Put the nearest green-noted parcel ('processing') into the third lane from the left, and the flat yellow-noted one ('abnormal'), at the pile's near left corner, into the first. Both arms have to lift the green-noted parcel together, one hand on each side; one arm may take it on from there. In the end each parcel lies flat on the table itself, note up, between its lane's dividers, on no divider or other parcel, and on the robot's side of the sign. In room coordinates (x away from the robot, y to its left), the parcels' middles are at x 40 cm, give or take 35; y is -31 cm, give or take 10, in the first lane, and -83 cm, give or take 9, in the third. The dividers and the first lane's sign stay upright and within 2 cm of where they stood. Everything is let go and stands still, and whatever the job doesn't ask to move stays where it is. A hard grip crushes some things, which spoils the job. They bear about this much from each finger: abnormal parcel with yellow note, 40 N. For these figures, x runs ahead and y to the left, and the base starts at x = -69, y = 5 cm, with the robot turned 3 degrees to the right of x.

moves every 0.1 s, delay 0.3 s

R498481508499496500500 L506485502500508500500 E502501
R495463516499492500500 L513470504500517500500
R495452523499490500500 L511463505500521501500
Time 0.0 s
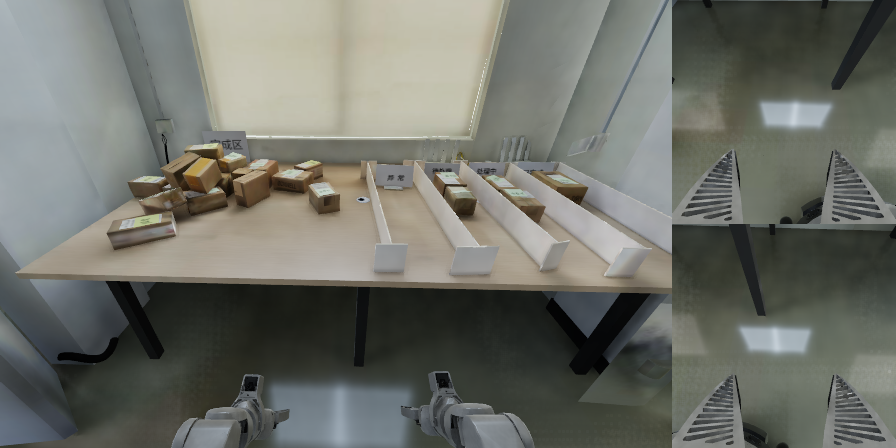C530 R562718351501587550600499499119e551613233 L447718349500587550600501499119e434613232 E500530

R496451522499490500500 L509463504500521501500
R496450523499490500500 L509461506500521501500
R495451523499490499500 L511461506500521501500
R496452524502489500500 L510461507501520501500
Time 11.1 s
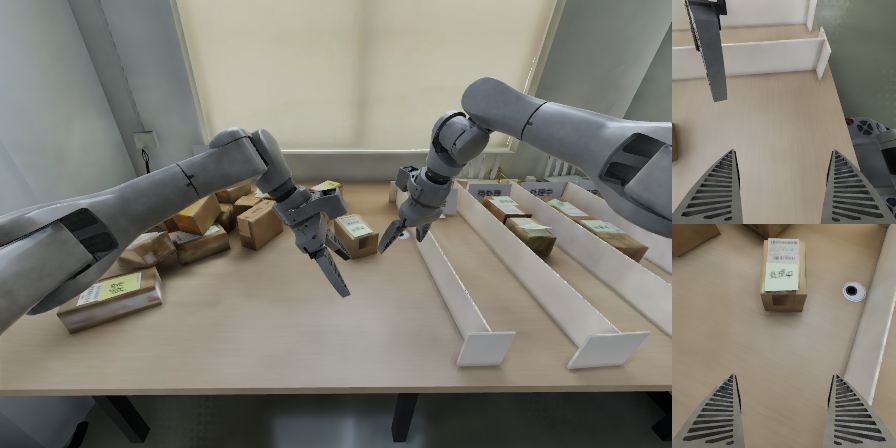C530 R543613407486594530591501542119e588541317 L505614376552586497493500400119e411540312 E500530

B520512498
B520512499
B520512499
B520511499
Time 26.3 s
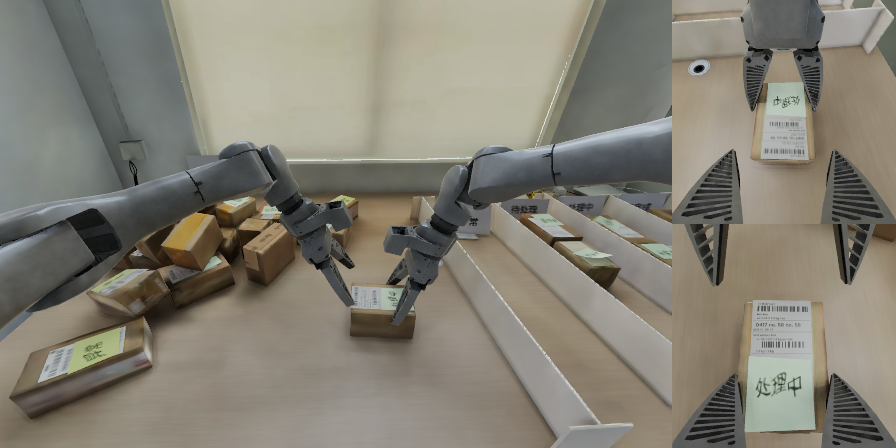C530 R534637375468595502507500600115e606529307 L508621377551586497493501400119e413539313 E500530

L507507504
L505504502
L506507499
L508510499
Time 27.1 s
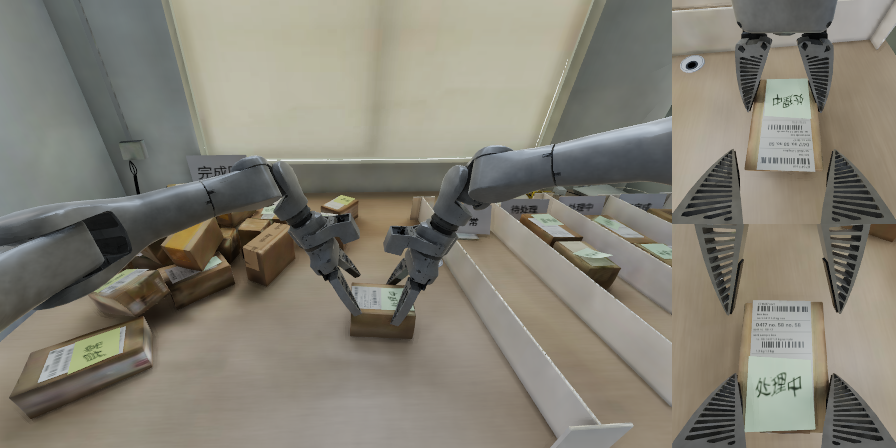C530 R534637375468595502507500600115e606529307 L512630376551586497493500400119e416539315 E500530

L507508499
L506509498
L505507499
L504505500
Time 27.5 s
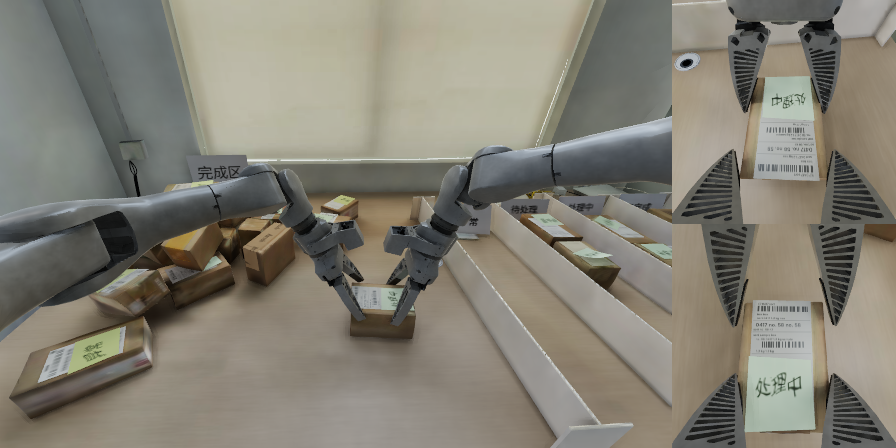C530 R534637375468595502507500600115e606529307 L515634376551586497493501400119e418539316 E500530

L502503500
L501502500
L501502500500500501460
L501502500500500501460
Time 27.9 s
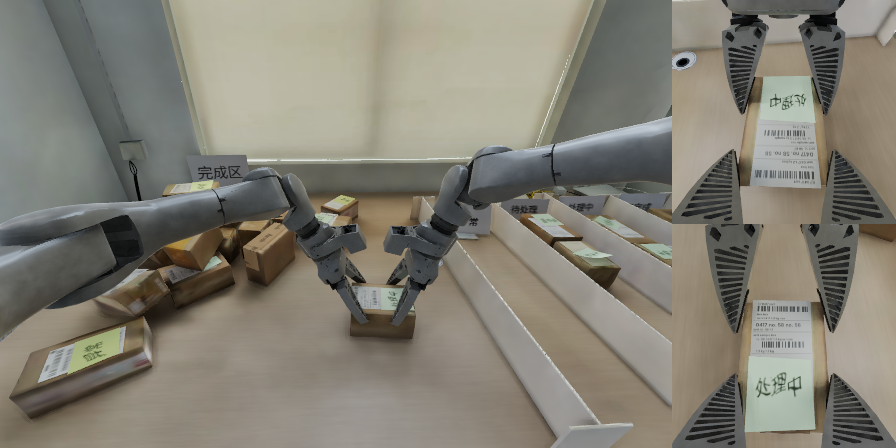C530 R534636375468595502507500600114e606529307 L516635376552586497493500400119e419540316 E500530

L501501500500500500460
L500501500500500500460
L500501500500500500460
hold
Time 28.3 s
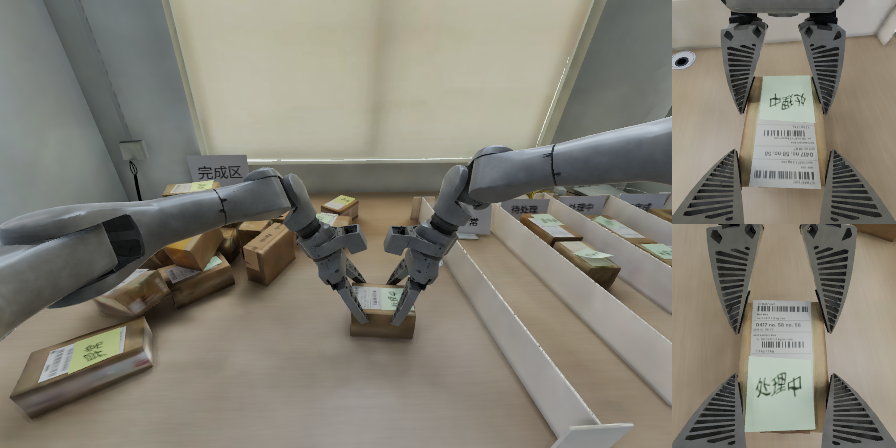C530 R534637375468595503507500600114e606529307 L516635376551586497493500400115e420540317 E500530

hold
R499496499 L501497500
R499492499 L501493500
R499485499 L500485500
R498479499 L500479500e499483501
R498471499 L499471500e498479501
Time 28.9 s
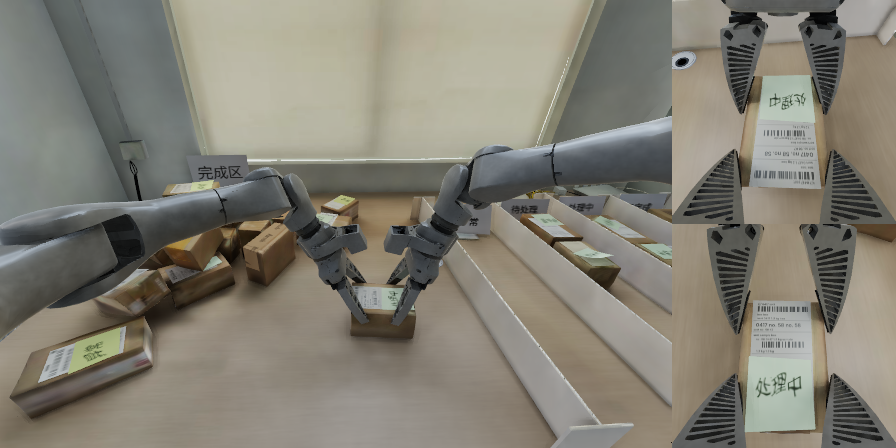C530 R534636375468595503507500600114e606528307 L517635376551586497493500400115e420539317 E500530

R498465500 L499463502
R498458500 L499458501
R498455500 L500455501
R498454501e500487497 L499454501
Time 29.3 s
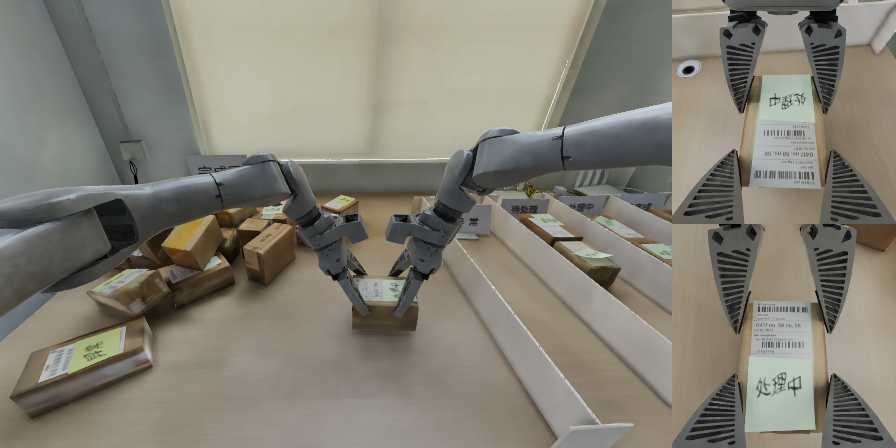C530 R534627374468595502507500600114e606524306 L517626376551586496493500400114e419534317 E500530

R497454500e500488498 L499454501
R498458500 L500457500
R499460500 L501458501e504470497
R499475501 L501474502e503478498
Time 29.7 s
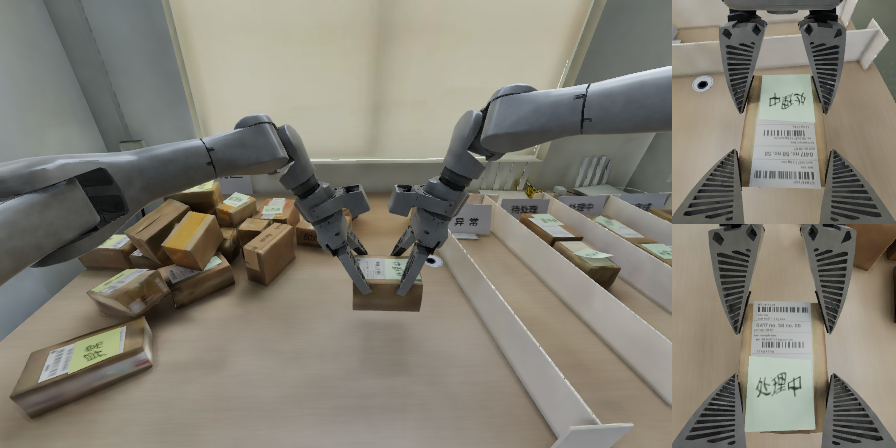C530 R534608374468595502507500600114e607517304 L516608376551586496493500400114e419524316 E500530

R498489503 L500487504
R499498501 L501496501
L501498500
hold
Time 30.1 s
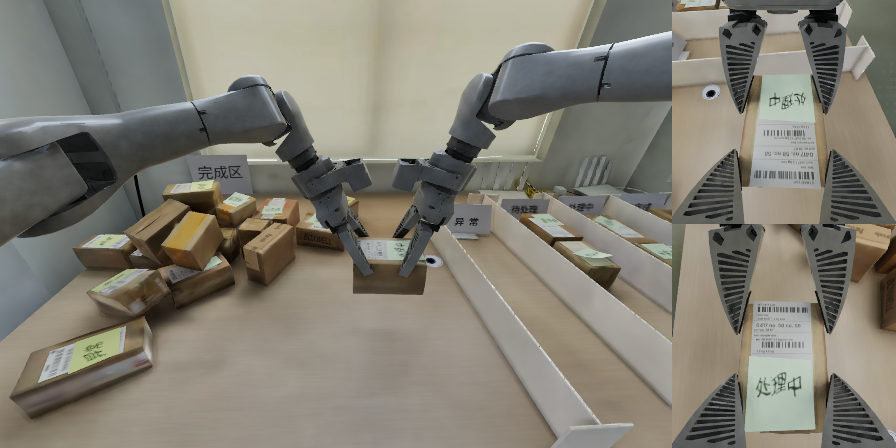C530 R534598374468595502507500600114e606513303 L516598376551586496493500400114e419517315 E500530

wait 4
L500500500500500500514
L500500500500500500507
L500500500500500500507
hold
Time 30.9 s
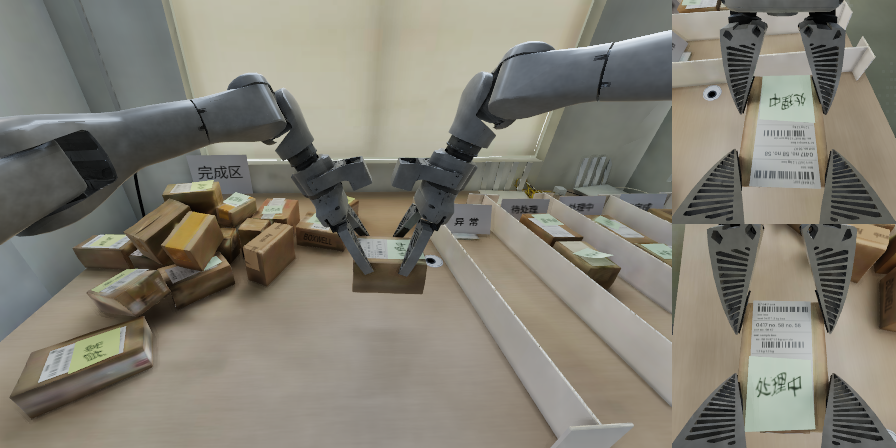C530 R534598375468595502507500600114e606513303 L517597376551586497493500400114e419517315 E500530

hold
hold
hold
L499495500
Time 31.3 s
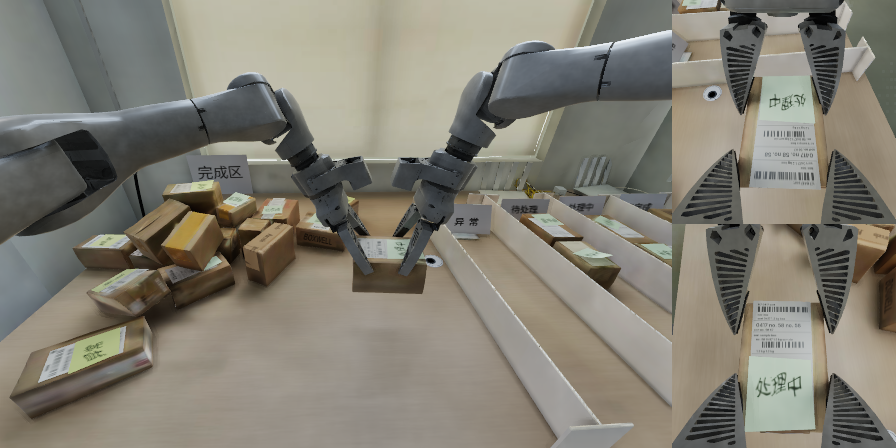C530 R534598375468595502507500600114e606513303 L517597376551586497493500400119e419516315 E500530

L497491500
L494481500
L492474501e500478494
L490466502e501472492
L489457506
L493471504
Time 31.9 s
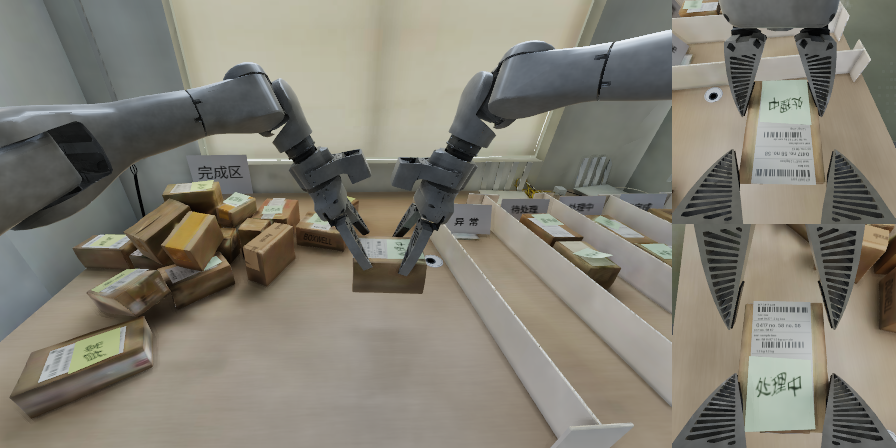C530 R534598375468595502507500600114e606513303 L515591375551586495493499400119e419513314 E500530

L497490502
hold
hold
hold
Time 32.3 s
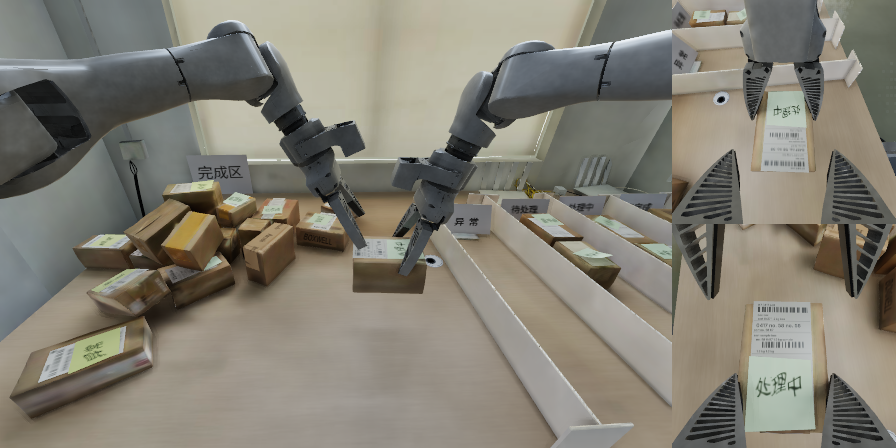C530 R534598375468595502507500600114e606513303 L512581376551586497493500400119e419506312 E500530

hold
R507500505499503500490e500499500
R527501520499514500490e502497498
R557502538499529500490e505495494
R589499551499541499490e507493491
R614494551500548499490e508492489
R629488542501550498490e509491488
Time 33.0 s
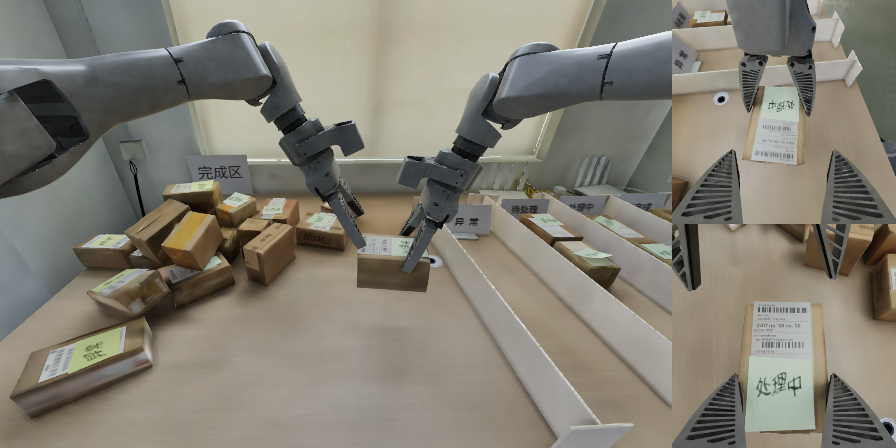C530 R544599381468594507526502597114e607512302 L512581376551586497493500400119e419506312 E500530

R633482527501548497490e509491488
R622479513502543498490e508492489
R597480502502534498490e507493490
R562484497501521498490e504495494
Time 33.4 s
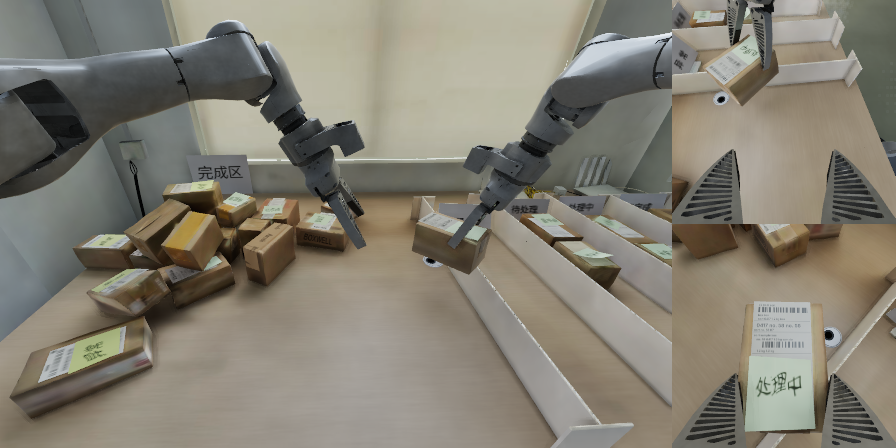C530 R585597396478595522576502565114e610510298 L512581376551586497493500400119e419506312 E500530

R525492498500508499490e501497498
R507498499
R502500499
R502500499
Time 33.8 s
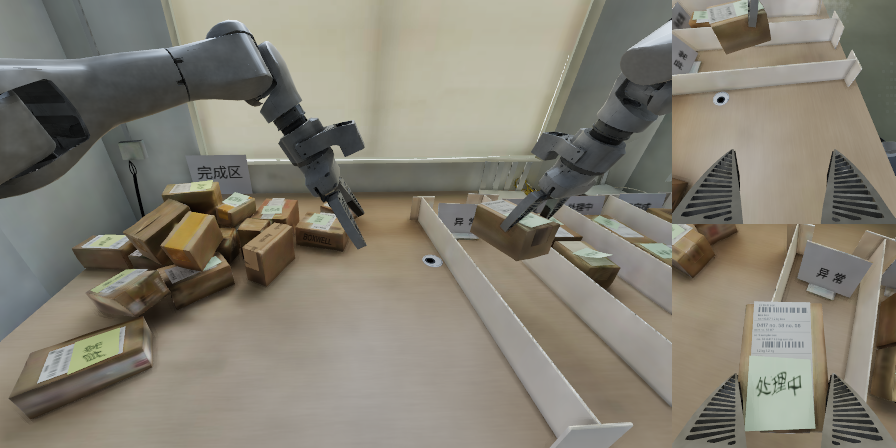C530 R617591398490595530595500531114e612508295 L512581376551586497493500400119e419506311 E500530

R502500499
R502500499
hold
hold
hold
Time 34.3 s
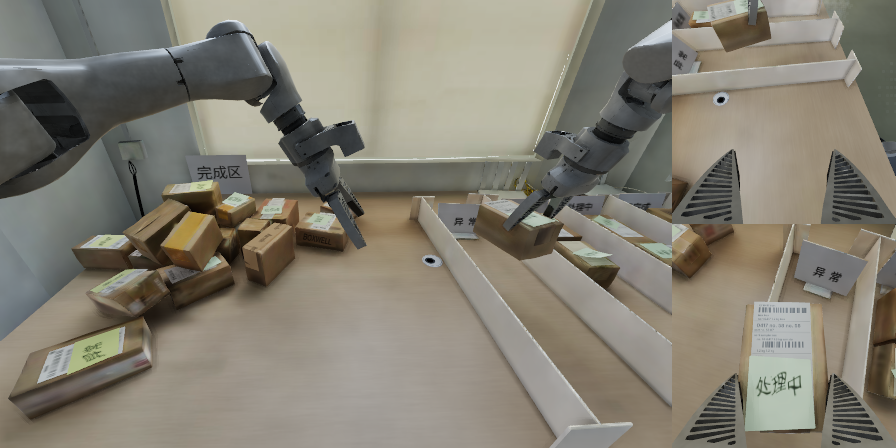C530 R618591398491595530595500530113e612507296 L512581376551586497493500400119e418506311 E500530

B501506505
B501511511
B501515516
B502518518
B502520519
B502520519
B502521519
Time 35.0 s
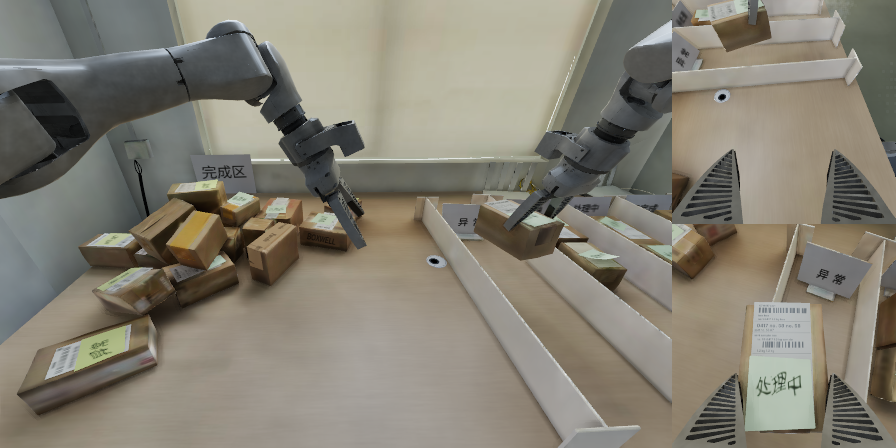C530 R619591397491595530595500530113e612507295 L512581376551586497493500400119e419506312 E500530

B502521519
B502521520
B502521520
B502521520
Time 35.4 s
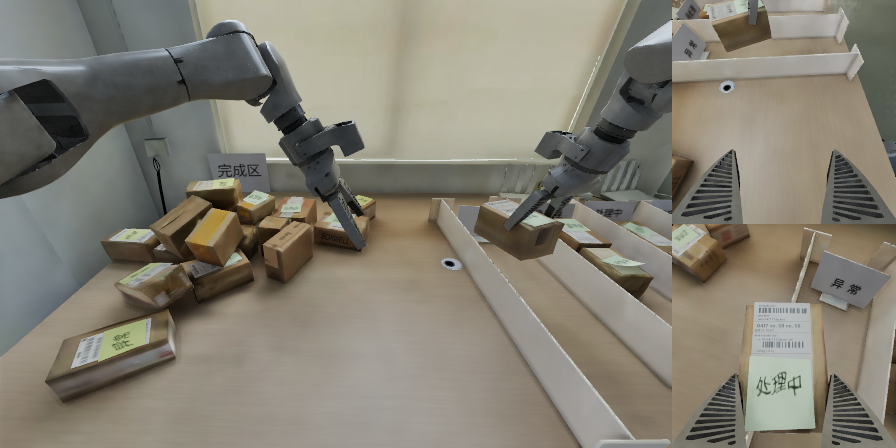C530 R619591397491595530595500530113e612507295 L512581376551586497493500400119e419506311 E500530

B502520519
B502520519
B502520519
B502520520
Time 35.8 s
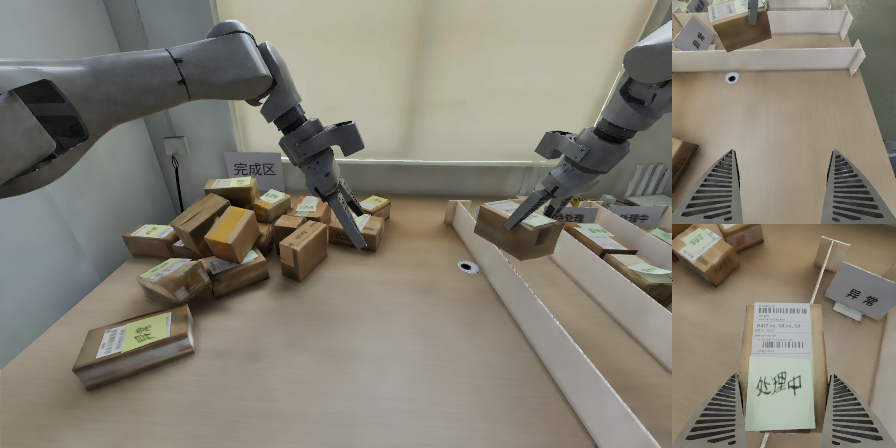C530 R619591397491595530595500530113e612507295 L512581376551586497493500400119e419506312 E500530

B503521519
B503521520
B502521519
B502521519
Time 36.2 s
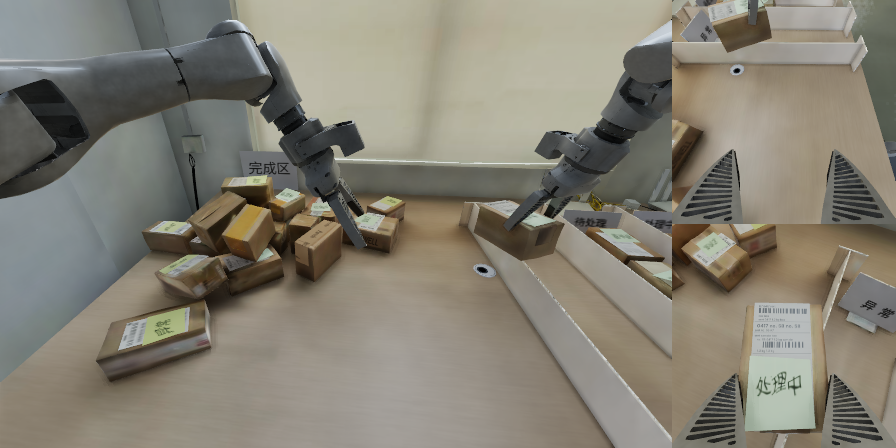C530 R619591397491595530595500530113e612507295 L512581376551586497493500400119e419506312 E500530

B502520519
B502520520
B502520520
B501520520
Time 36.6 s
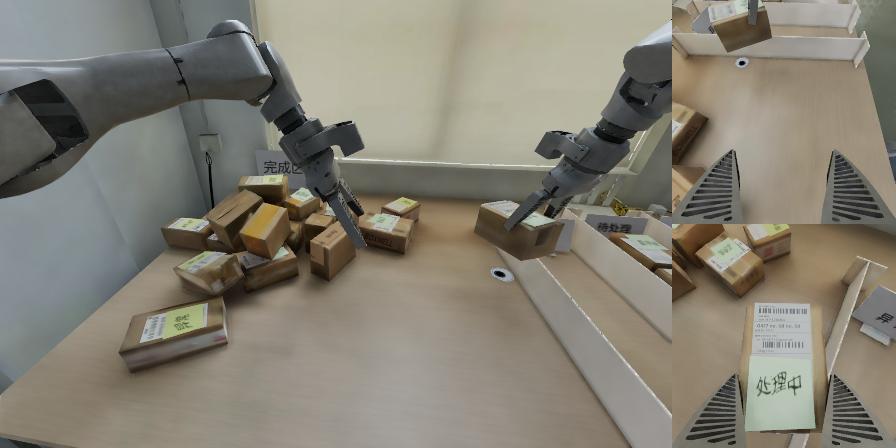C530 R619591397491595530595500530113e612507295 L512581376551586497493500400119e419506311 E500530

B501521519
B501521519
B500521519
B500521519
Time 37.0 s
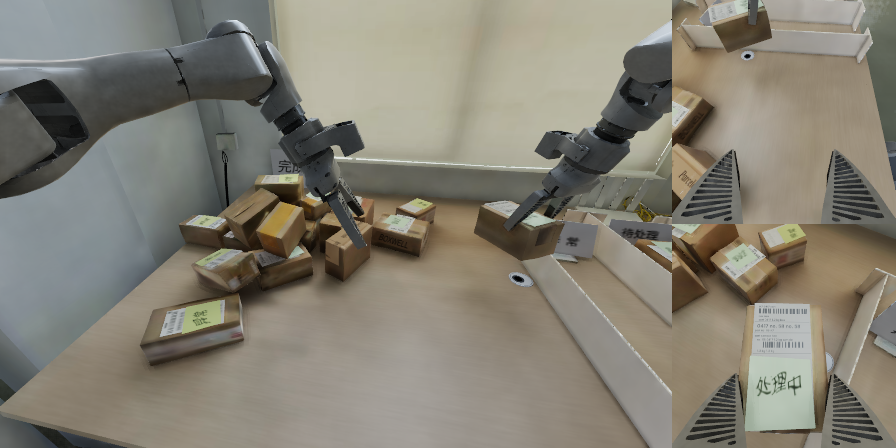C530 R619591397491595530595500530113e612507295 L512581376551586497493500400119e419506311 E500530

B500521520
B500516514
B499512509
B499507504
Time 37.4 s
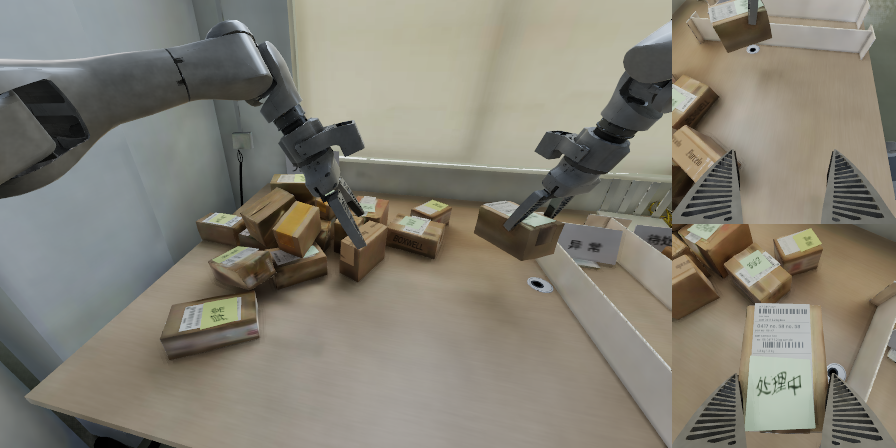C530 R619591397491595530595500530113e613507295 L512581376551586497493500400119e419506312 E500530

hold
hold
hold
hold
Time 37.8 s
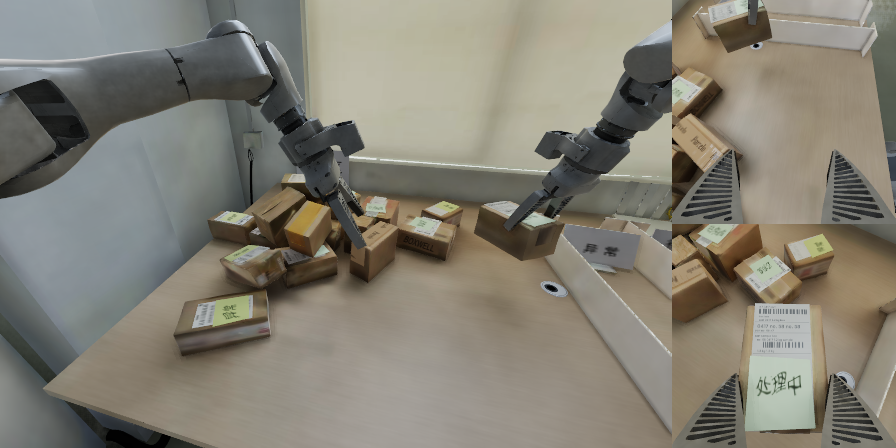C530 R619591397491595530595500530113e612507295 L512581376551586497493500400119e419506312 E500530

L499502500e501499500
L494507500500500503500e503496500
L489513499500500506500e505492499
L482518498500499508500e506488498
L475521498500499510500e507484496
L466523499500498512500e508482495
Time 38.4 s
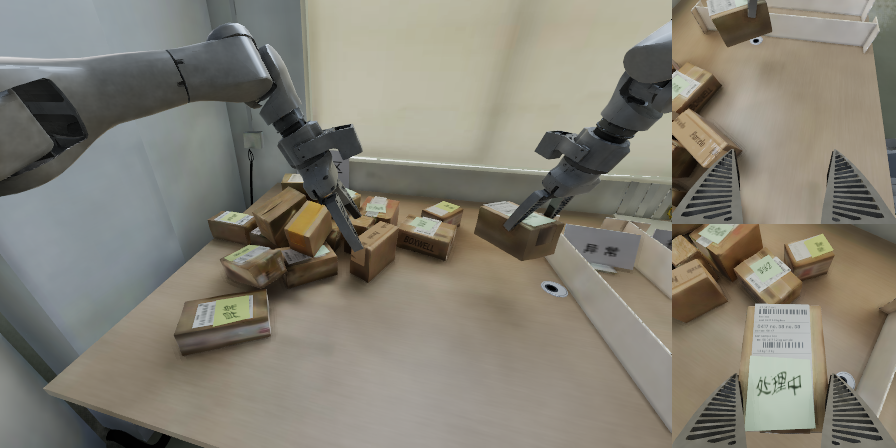C530 R619591397491595530595500530113e612507295 L509585376547588497494499400119e420504311 E500530

L459522500500497513500e508480494
L450521501500496513500e507479492
L442519502500495514500e506478490
L436514502501494514500e505478489
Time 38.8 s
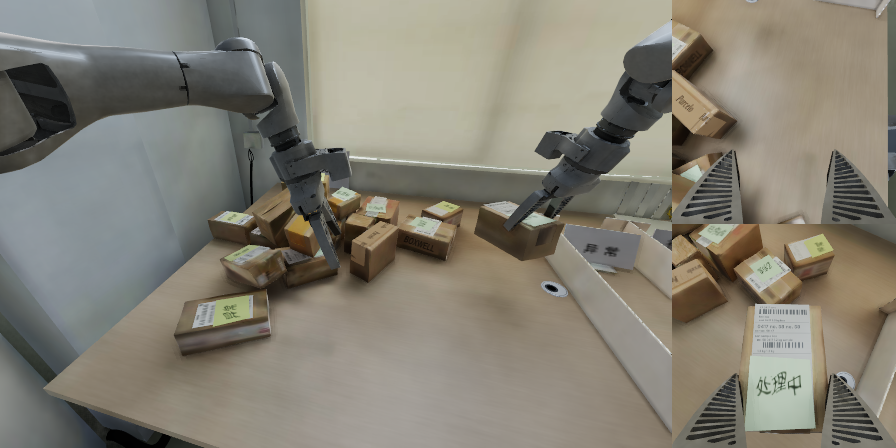C530 R619591397491595530595500530113e612507295 L494596375531595496498497400119e422498309 E500530

L433510500501492513500e503478488
L431505499501492512500e502479487
L432501498501492511500e502481487
L437498497501491510500e501483488
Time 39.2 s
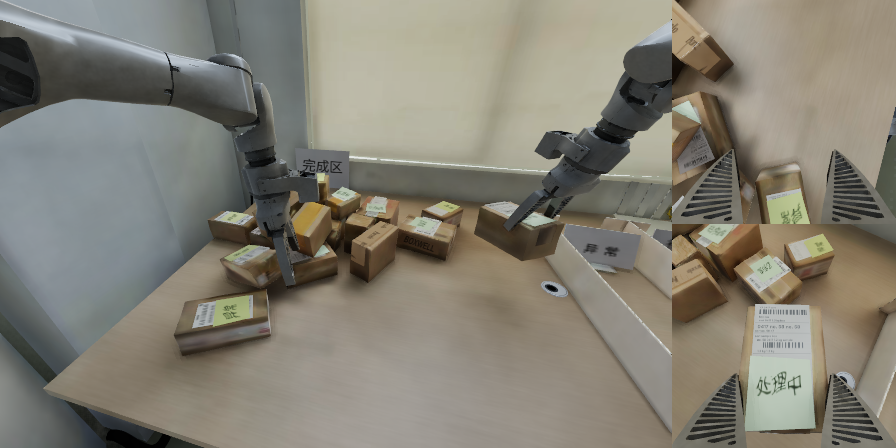C530 R619591397491595530595500530113e612507295 L470605374513599497507496400119e424491306 E500530

L445495496501492508500e500486489
L453495495501493507500e499488490
L466495496501495505500e499491492
L481496497501497502500e500494495
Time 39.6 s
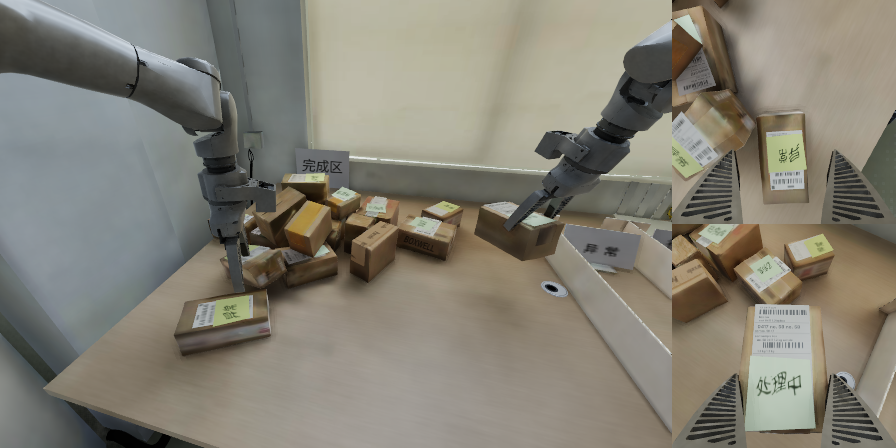C530 R619591397491595530595500530113e612507295 L438607372496600497521498402119e424484301 E500530

L494498499e500497498
L502498501
L503500500
L502500500
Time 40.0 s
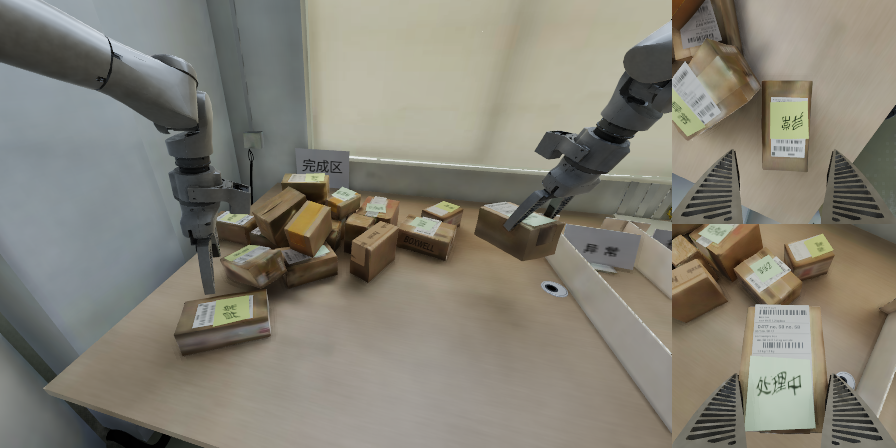C530 R619591397491595530595500530113e612507295 L428606371491600498526500403119e424482299 E500530

L502500500
L503500500
L502500500
hold
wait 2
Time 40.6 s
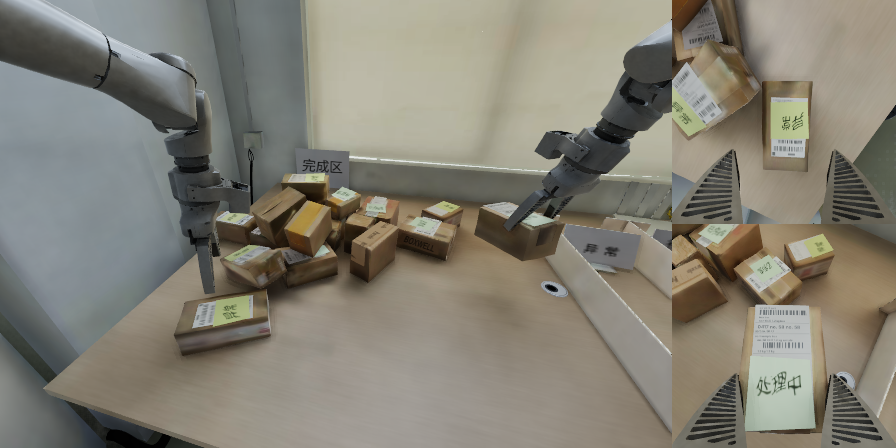C530 R619591397491595530595500530113e612507295 L428606371492600498526500403119e424481299 E500530

L501506500
L500512499
L499517498
L499517497
L499517497
L499515497
